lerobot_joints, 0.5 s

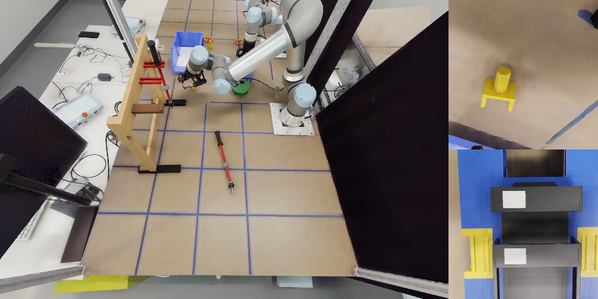R joints 124 -89 126 -127 -91 136, 284 -28 106, 1 0 -100, -98 22 -1, 87. L joints -83 -110 -107 -36 62 -119, 654 200 148, 32 -44 -84, 84 55 3, 87. Camera 453 1085 914, -2 -47 -88, -100 -1 3
{"right_j1.pos": 123.6, "right_j2.pos": -89.3, "right_j3.pos": 125.6, "right_j4.pos": -126.9, "right_j5.pos": -90.6, "right_j6.pos": 136.3, "right_grip.pos": 99, "left_j1.pos": -82.8, "left_j2.pos": -109.6, "left_j3.pos": -106.9, "left_j4.pos": -35.9, "left_j5.pos": 62.1, "left_j6.pos": -119.4, "left_grip.pos": 100}

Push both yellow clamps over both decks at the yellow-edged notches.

{"right_j1.pos": 123.6, "right_j2.pos": -89.3, "right_j3.pos": 125.6, "right_j4.pos": -126.9, "right_j5.pos": -90.6, "right_j6.pos": 136.3, "right_grip.pos": 100, "left_j1.pos": -81.8, "left_j2.pos": -113.3, "left_j3.pos": -109.6, "left_j4.pos": -37.7, "left_j5.pos": 55.6, "left_j6.pos": -105.3, "left_grip.pos": 100}
